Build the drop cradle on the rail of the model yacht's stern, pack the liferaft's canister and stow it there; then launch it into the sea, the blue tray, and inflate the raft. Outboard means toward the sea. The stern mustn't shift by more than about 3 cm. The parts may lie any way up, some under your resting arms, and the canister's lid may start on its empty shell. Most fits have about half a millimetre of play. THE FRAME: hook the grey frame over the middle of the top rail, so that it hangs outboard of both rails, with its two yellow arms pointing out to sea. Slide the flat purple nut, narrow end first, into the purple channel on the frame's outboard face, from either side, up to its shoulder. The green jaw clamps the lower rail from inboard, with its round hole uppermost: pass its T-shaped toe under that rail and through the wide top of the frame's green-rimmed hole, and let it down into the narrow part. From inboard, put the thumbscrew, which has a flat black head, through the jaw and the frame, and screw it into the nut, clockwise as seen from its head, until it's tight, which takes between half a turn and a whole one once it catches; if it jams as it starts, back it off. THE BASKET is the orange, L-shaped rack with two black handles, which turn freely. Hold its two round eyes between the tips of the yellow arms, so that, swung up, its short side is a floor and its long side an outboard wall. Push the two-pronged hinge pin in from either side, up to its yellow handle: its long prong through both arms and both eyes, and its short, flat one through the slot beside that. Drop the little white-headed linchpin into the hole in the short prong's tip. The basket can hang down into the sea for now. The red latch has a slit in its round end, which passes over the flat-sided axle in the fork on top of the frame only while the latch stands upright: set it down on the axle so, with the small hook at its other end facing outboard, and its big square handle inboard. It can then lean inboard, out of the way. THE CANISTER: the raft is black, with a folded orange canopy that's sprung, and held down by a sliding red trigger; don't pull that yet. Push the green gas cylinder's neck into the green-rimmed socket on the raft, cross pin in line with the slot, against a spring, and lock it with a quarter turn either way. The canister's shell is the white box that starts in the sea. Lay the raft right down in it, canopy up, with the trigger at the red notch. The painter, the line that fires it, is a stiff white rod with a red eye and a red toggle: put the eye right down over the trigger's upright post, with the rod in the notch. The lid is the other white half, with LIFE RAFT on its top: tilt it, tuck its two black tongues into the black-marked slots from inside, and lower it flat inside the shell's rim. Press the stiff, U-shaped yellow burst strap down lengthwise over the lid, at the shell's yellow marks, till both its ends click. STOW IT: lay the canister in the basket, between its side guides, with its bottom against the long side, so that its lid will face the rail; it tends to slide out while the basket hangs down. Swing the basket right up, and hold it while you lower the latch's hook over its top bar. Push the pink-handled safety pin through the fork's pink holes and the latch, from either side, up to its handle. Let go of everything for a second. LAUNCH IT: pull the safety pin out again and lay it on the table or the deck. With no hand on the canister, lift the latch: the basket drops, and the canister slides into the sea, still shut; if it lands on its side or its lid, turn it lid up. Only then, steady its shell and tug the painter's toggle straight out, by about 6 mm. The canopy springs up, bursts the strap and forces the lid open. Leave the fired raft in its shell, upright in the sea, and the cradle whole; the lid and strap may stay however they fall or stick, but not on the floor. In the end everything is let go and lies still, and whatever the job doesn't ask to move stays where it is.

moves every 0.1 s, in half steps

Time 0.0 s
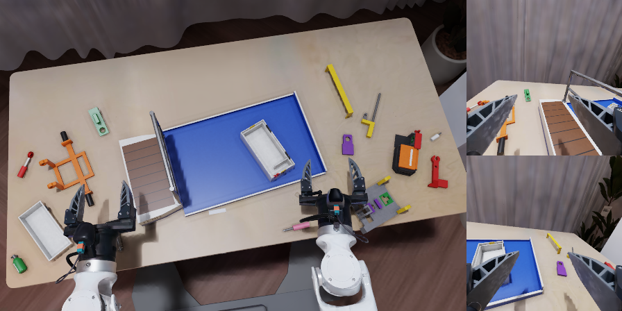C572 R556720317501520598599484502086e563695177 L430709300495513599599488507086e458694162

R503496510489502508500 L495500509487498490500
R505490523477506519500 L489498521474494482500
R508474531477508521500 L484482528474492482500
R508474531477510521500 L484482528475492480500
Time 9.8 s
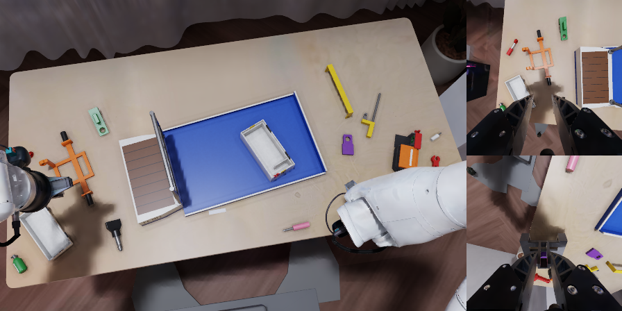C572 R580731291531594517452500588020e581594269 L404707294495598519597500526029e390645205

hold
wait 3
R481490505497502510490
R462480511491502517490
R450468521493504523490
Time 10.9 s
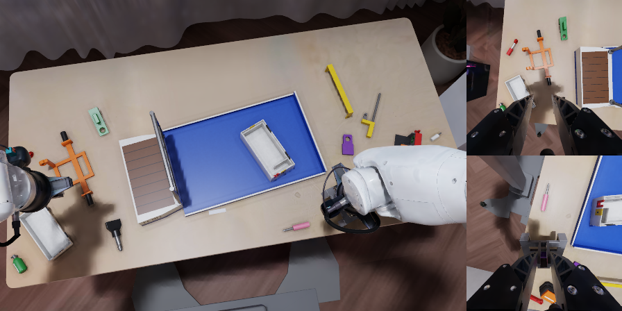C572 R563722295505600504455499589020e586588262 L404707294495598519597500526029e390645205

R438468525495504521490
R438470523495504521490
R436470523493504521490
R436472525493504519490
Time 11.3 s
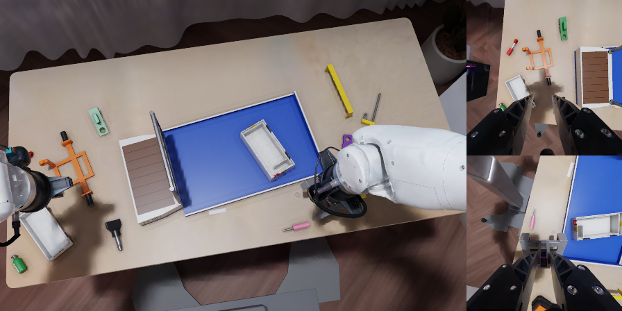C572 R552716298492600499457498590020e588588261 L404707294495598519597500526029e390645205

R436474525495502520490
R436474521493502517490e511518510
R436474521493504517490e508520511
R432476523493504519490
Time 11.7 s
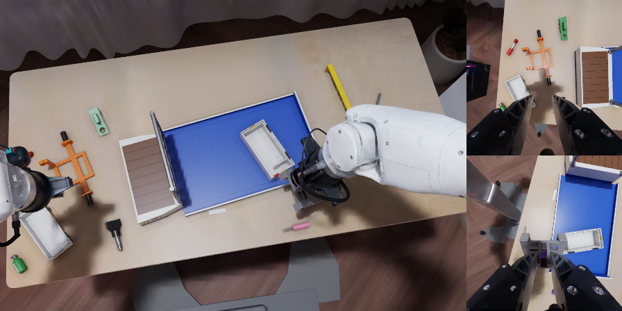C572 R539711302480598494459497591020e589591263 L404707294495598519597500526029e390645205

R434476521493502517490
R436476521495502518490
R434476521495502518490
R436476521494502515490
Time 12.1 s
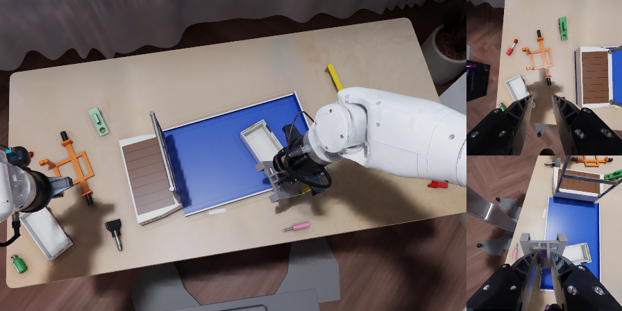C572 R525706306467594490461496592020e587594266 L404707294495598519597500526029e390645205

R434476521494502515490
R434478521493502517490e495526521
R434478521493502517490e497530522
R434478521493504519490
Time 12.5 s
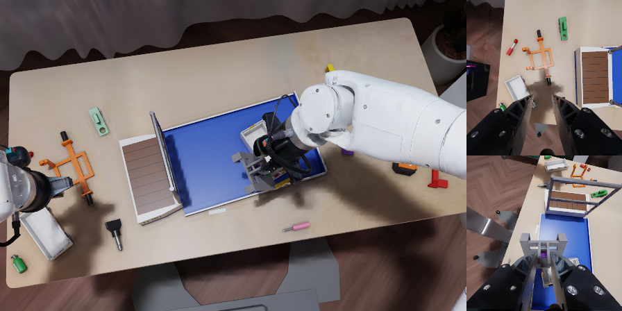C572 R514702309458590486462497593020e585597269 L404707294495598519597500526029e390645205

R432478521493504519490
R432480521491502519490
R432482521491502519490
R434484521493502521490
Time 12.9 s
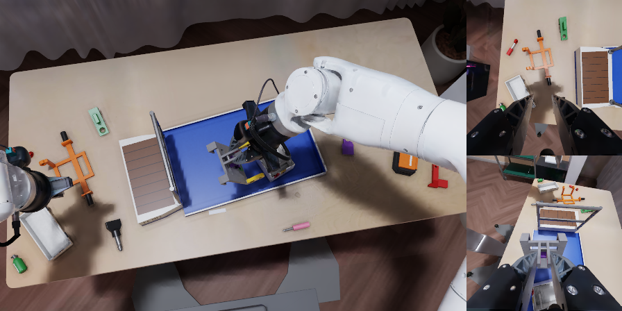C572 R499697313444581482465497594020e581603274 L404707294495598519597500526029e390645205

R432486521493502521490
R432490521491504523490
R430494520488504525490e486560526
R460500512492502515490e496544516
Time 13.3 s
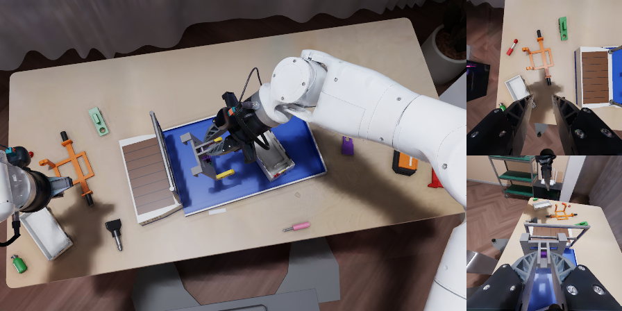C572 R486695317433571478467498594020e577612279 L404707294495598519597500526029e390645205

R464502511493504517490
R460500514493504519490
R458504512491502519490
R475502508494502511490
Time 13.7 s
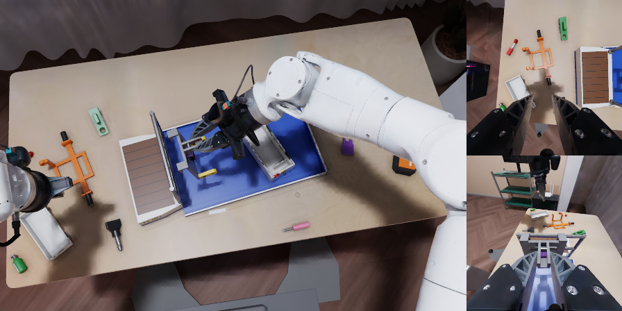C572 R479696319425561476468499595020e575618281 L404707294495598519597500526029e390645205

R481502507497502510490
R477500509497502510490
R477502507497502510490
R481500505497502510490
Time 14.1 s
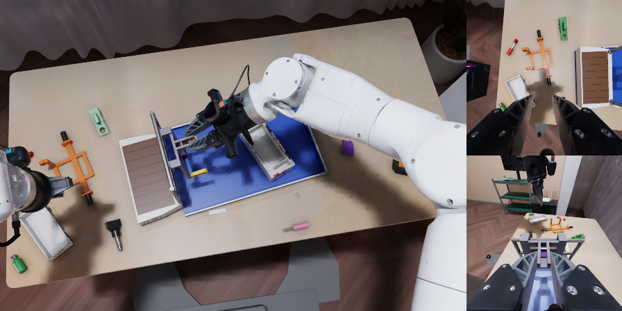C572 R475696320421556475470499595020e573622282 L404707294495598519597500526029e390645205

R485500506497502510490
R483500506497502508490
R483500506497502508490
R485498506497500508490
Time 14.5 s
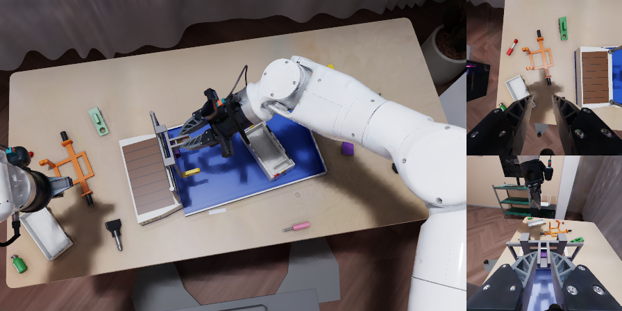C572 R472697321418551474470500595020e572625283 L404707294495598519597500526029e390645205

R491500505
R495498503
R498496502
R498496502
R498496502
R498496502
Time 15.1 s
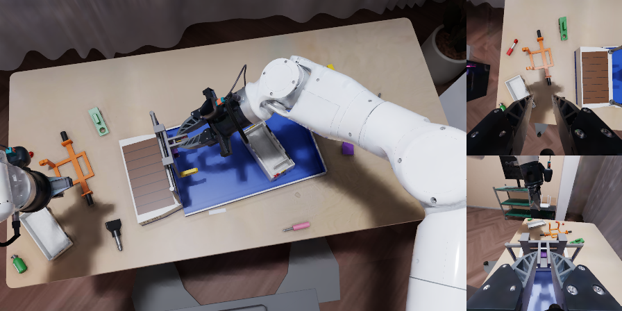C572 R472697321418550474470500595020e571626283 L404707294495598519597500526029e390645205

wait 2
R496502499
R492506497
R490508497
R490508497
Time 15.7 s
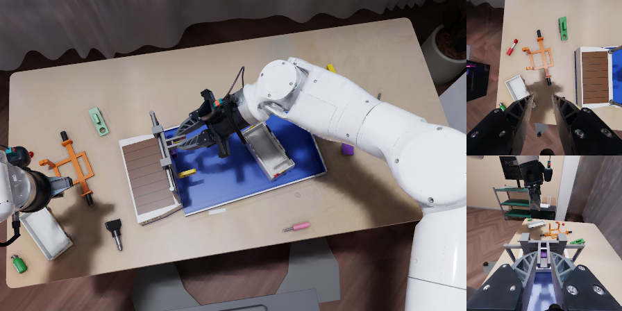C572 R470698321417550474470500595020e570627283 L404707294495598519597500526029e390645205

R492514499
R496518499
R500520500
R500518500
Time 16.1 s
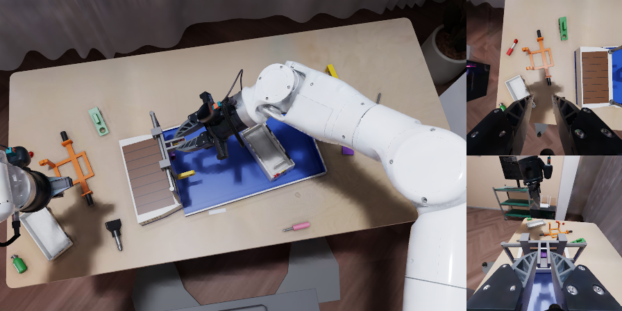C572 R470700320417550474470500595020e569629284 L404707294495598519597500526029e390645205

R500516500
R500516500
R500518500
R500516500
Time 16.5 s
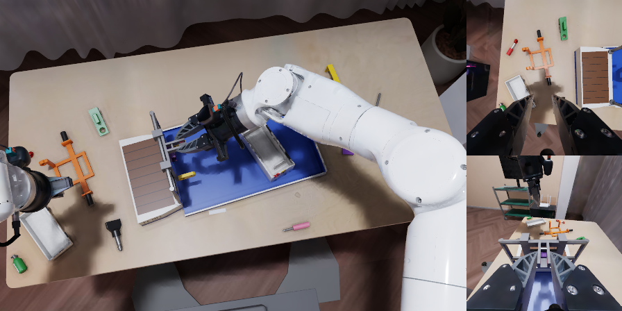C572 R470703321417550474470500595020e568631284 L404707294495598519597500526029e390645205

R500510500
R500506500
hold
hold
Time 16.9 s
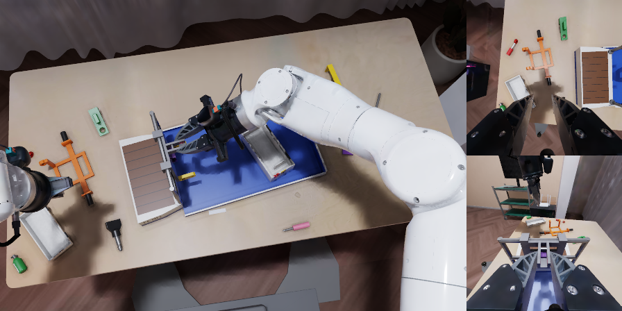C572 R469704321417550474470500595020e568631284 L404707294495598519597500526029e390645205

hold
R500500500500500500514
R500500500500500500509
R500500500500500500507
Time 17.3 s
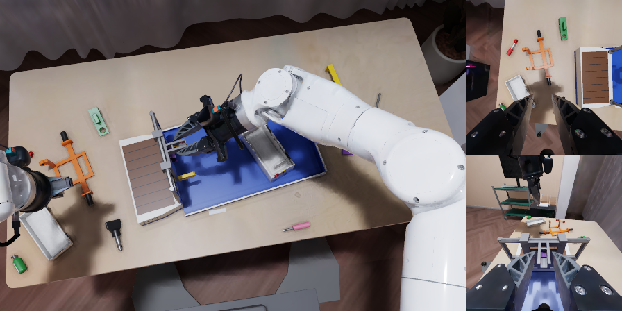C572 R469704321417550474470500595029e568631284 L404707294495598519597500526029e390645205

hold
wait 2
R512494504
R520490505
R521488507
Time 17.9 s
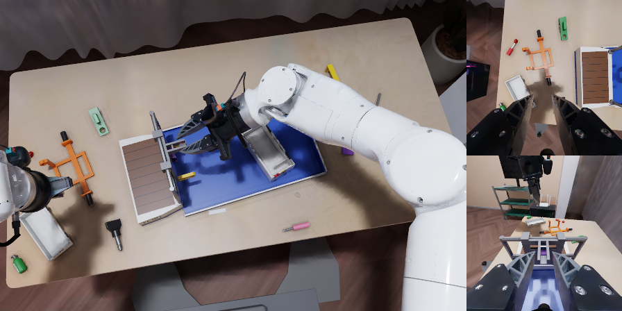C572 R472703321417550474470500596029e569631284 L404707294495598519597500526029e390645205

R512492502
R510494501
R512492502
R516492504
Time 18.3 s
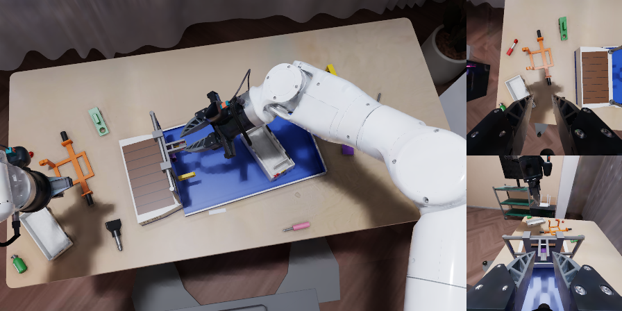C572 R474702322417550474470500596029e571630283 L404707294495598519597500526029e390645205

R516492504
R514492502
R508494501
R504496501
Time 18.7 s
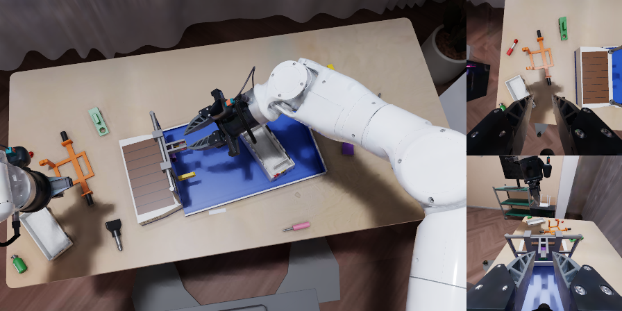C572 R475701322417550474470500596029e573629283 L404707294495598519597500526029e390645205

hold
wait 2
R524508503497510495500
R544516504493522491500
R560524503490530486500
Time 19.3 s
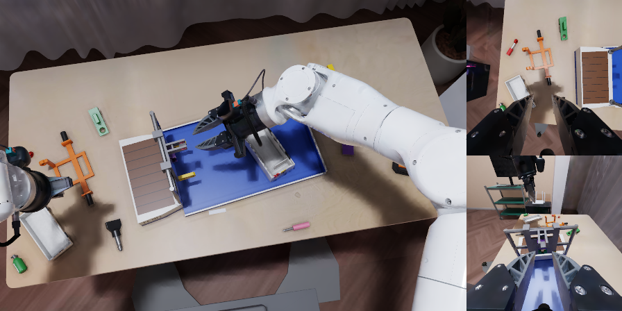C572 R481703324417553482481504598029e578627282 L404707294495598519597500526029e390645205

R563524501486532486500
R566524504486532486500
R566524504488532486500
R566524504488532484500e558498474
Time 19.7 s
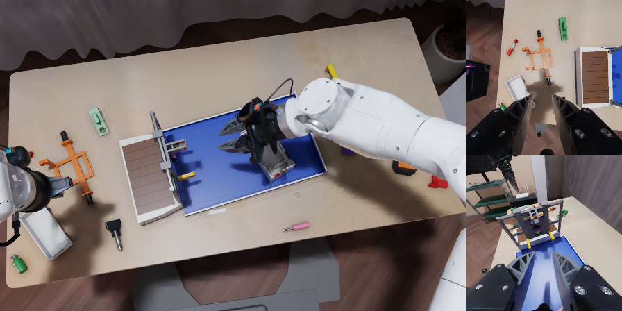C572 R495709325421561496506514599029e588623277 L404707294495598519597500526029e390645205

R566524502486532484500e556504474
R562522503488532488500
R562524503488532488500
R564526503488532486519
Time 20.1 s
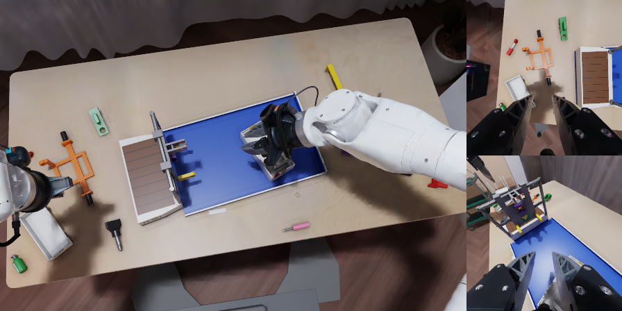C572 R508714326429570508531521593032e598623272 L404707294495598519597500526029e390645205

R564524503488532484519
R564524503488532484512
R564524503488532486500e534510477
R564526501488532486500e534514477
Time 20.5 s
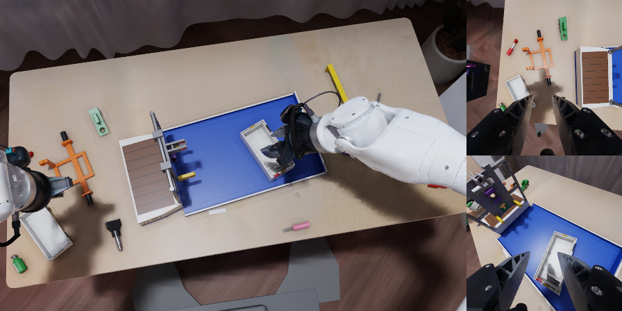C572 R522720328441579517554523581048e604623268 L404707294495598519597500526029e390645205

R562526503488534488500
R563526501488532486500
R564526501486532486500
R564526503486532486500
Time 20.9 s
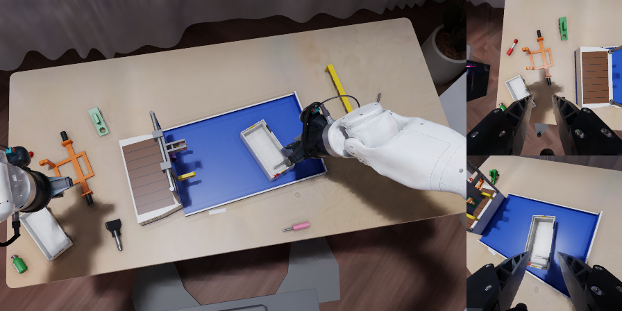C572 R536725328454586522574523563048e608625265 L404707294495598519597500526029e390645205

R564526505488532484500
R566526505488532484500e514516490
R566526504488532486500e511518492
R566526505488534486500
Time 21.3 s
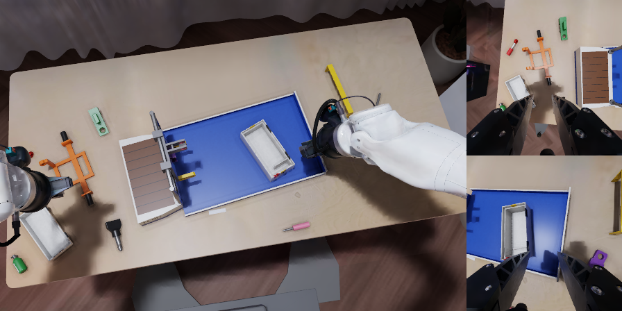C572 R549731330470592524589519542048e609627264 L404707294495598519597500526029e390645205

R566528505488534484500
R566528505488532484500
R564528501488532484500
R538518501493518491500
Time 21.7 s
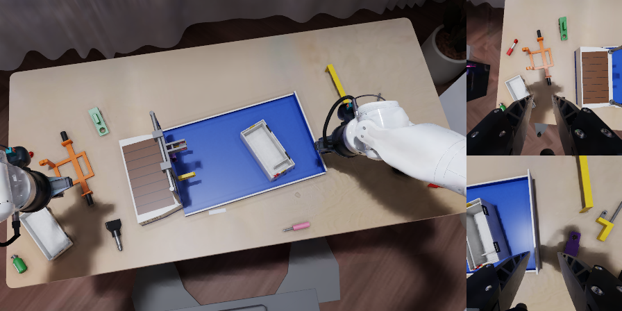C572 R562735331485596521597511519048e608628265 L404707294495598519597500526029e390645205

R532516501493514493500e498514502
R538518501491520491500e497516504
R538518503493520491500
R520510503497510495500
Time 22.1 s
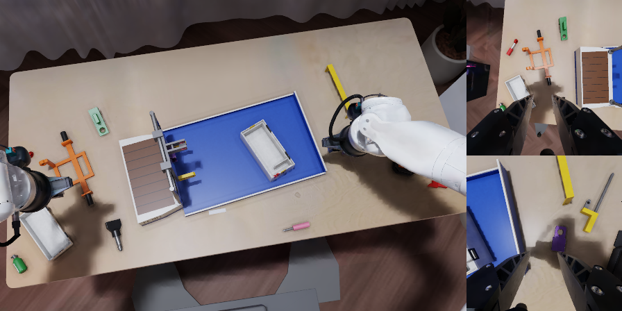C572 R569738331492598518599506508048e608630266 L404707294495598519597500526029e390645205

R516508502497510495500
R520508501497510495500
R520508501497510495500
R516508500497508495500
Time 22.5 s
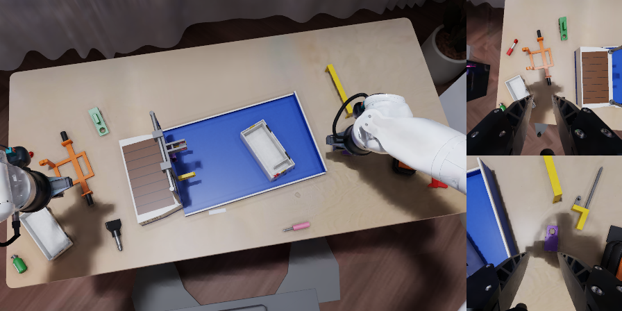C572 R573740331497599516600503500048e607631266 L404707294495598519597500526029e390645205

R514508500497506495500
R514508500496506497500
R514508500496508497500
R512508500497508495500
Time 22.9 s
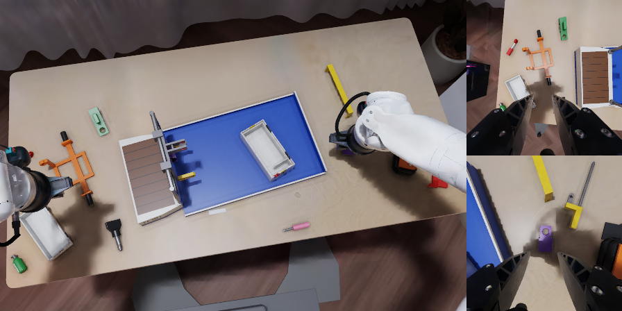C572 R576741332500599514600501495048e606631267 L404707294495598519597500526029e390645205

R506506499
hold
hold
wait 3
R500512500
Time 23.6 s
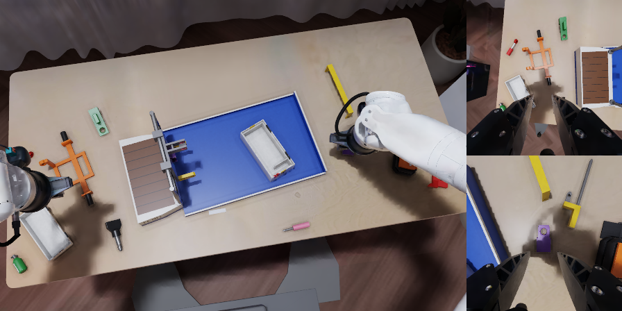C572 R576741332501599514600500494048e605631268 L404707294495598519597500526029e390645205

R500522502
R500524502500500502500
R500516502
R502514502
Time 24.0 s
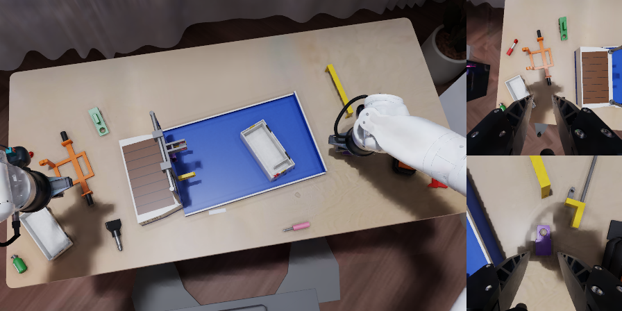C572 R577745332500599513600501493048e604633269 L404707294495598519597500526029e390645205

R499514504
R499514504
R500512502
R500510502
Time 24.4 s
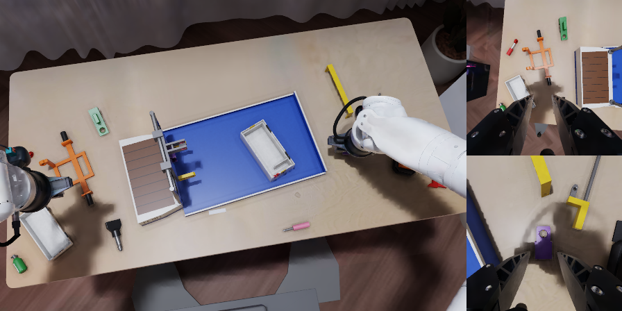C572 R577748332500599514600501493048e603635270 L404707294495598519597500526029e390645205

R498508502
R498504502500500500460
R498502500500500500460
R500500500500500500466
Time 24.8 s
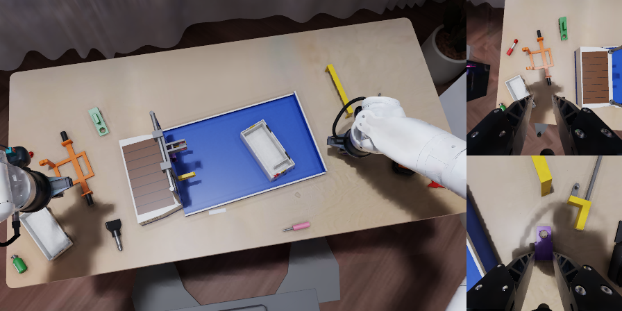C572 R577749332500599514600501493029e602635270 L404707294495598519597500526029e390645205

R500500500500500500472
R498500500500500500472
R498500500500500500472
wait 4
R500484500
R500470500
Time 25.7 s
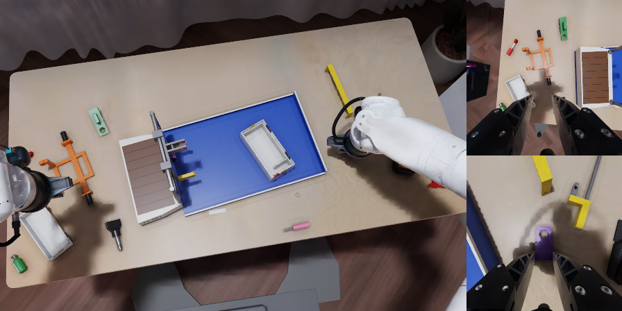C572 R576748332501599513600500493029e603635270 L404707294495598519597500526029e390645205

R499460504
R499458504
R499474504
R500490502
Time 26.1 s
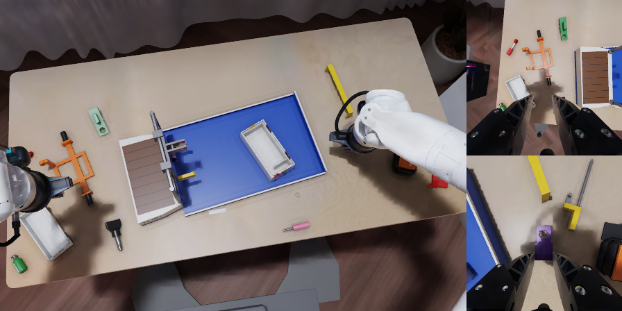C572 R576742333501599514600500493029e605632268 L404707294495598519597500526029e390645205

hold
hold
R502496502
R502496502
hold
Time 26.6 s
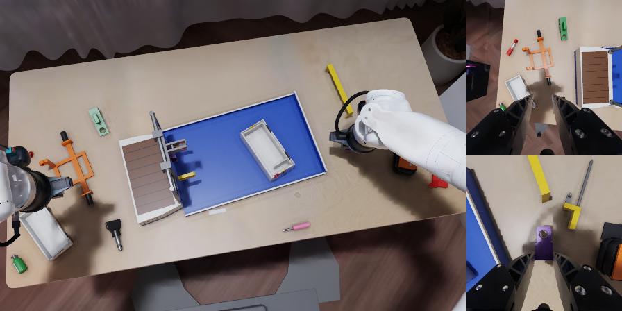C572 R576742332500599514600500493029e605632268 L404707294495598519597500526029e390644205

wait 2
R479496495499498510490 L513484508504498501500
R457490488497496518490 L526468516510498503500
R442486483499496524490 L541458522516500504500
R436484483498496528490 L549456525518502505500
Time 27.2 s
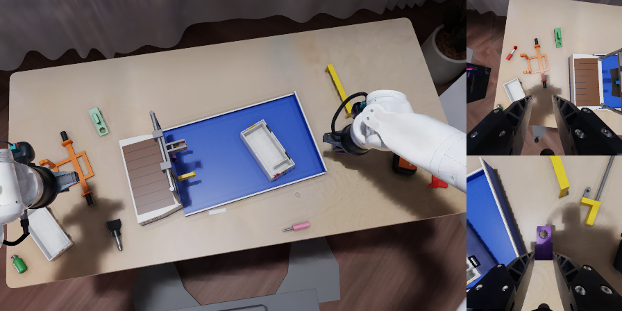C572 R567740330487598512599514496029e607631267 L409701297492596526596500528029e390644206

R436484483496494528490 L553462528518502505500e500488512
R436482483496494526490 L558468529518500505500e501492518
R434484480496494528490 L561478527516500504504
R434486478496496528490e512518490 L564484530516502504500
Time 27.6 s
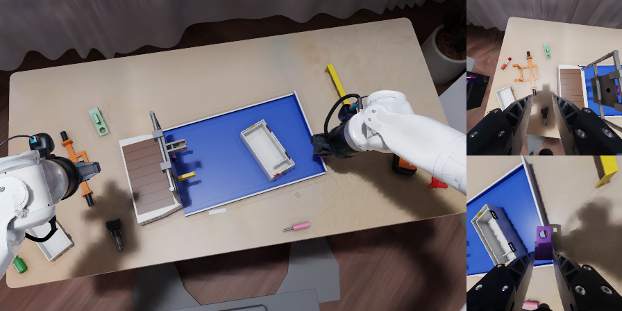C572 R554736326467594509594533499029e608632265 L420695303489592537596500529031e391644210

R436488479496496526490e510520489 L562490529514502504500
R434486478496494528490 L564494530514502504500
R436486481496494528490 L564498530514502504500e512508542
R438486481496496526490 L564500530514502504500e514504544
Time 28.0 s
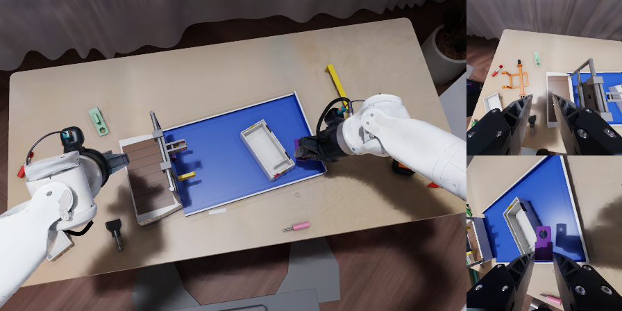C572 R540733322449586505586551501029e609635264 L433694309486588546596500529032e394648218

R436486479496494526490 L562500529514500504500
R432486478496494528490 L565502528514500504500
R434488478496494526490 L565504528514502504500
R436488481496494526490 L565508528514502504500e525508548
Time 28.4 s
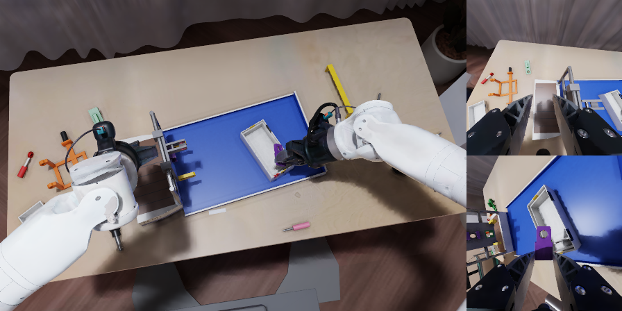C572 R527729318433574500574567503029e608638265 L445694316483582555596500529032e398652228

R436486481498494526490 L563518525516500504500e526506546
R436488481496496526490 L560518529517500507500
R434488480496496526490 L559526525517500507500
R434486480496494528490 L555532524518500505500
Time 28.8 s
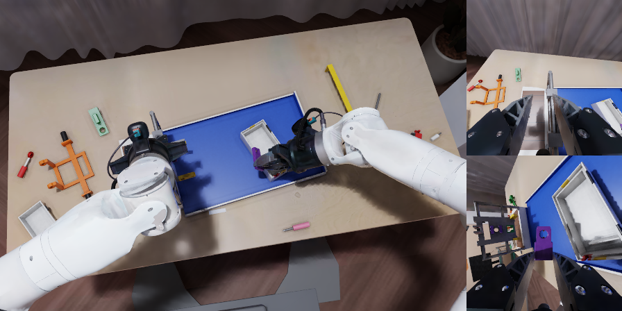C572 R515726315421562497562579503029e606641266 L455697322480573565595500530032e404655236

R436486481496494528490e483536508 L533526509508500503500
R438488481496494526490e481538507 L512514500e503486510
R436488481496494526490 Le493474507
R434488480496494526490 L496498501
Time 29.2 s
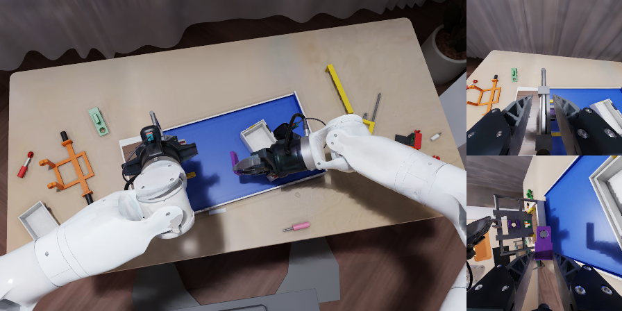C572 R502722311411545492545589503029e602648268 L460700323479571567595500530032e406655239

R434488480496496526490
R434488478496496526490
R434488478496494528490
R434488480496494528490 Le495474505
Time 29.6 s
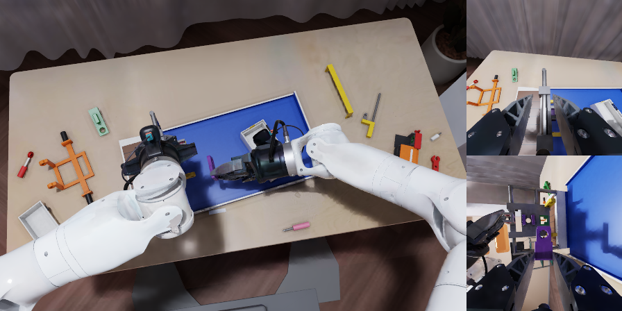C572 R487718306404524487524597502029e595655271 L459700323479571567595500530032e405654239

R461496488498496514490 Le495470507
R467496489498498512490 L498496502
R463490491498498516490 L502500500
R458494486498496516490
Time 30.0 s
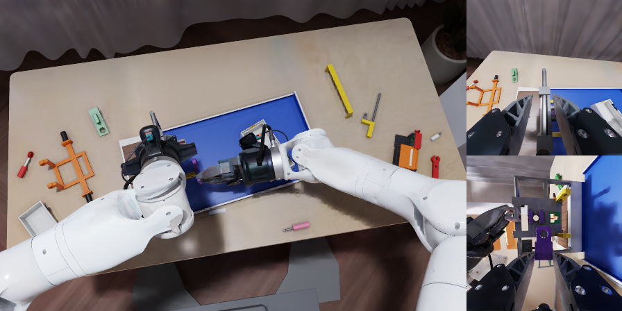C572 R480716304402513485513599501029e590659272 L459700323479571567595501530032e405651240

R475498492499498510490e482524497 Le495474505
R481498493499498508490e486522496 Le495470507
R480496495499498508490 L496496501
R479496493499498508490
